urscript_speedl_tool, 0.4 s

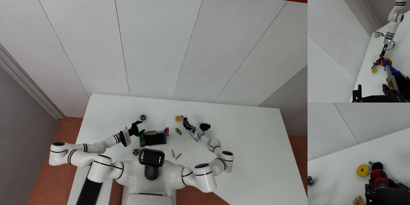R 310 1390 609, -38 59 71, 88 46 9, 42. L -52 1166 498, 73 37 57, 25 63 -73, 55. Camera 1423, 2 86 51, 100 -3 0

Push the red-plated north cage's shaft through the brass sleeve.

speedl(in_tool([0.000, 0.000, 0.000, 0.00, 0.00, 0.00]), a=5) # right
rq_move(255) # right
speedl(in_tool([-0.007, 0.005, 0.022, 0.01, -0.02, 0.72]), a=5) # left
rq_move(23) # left
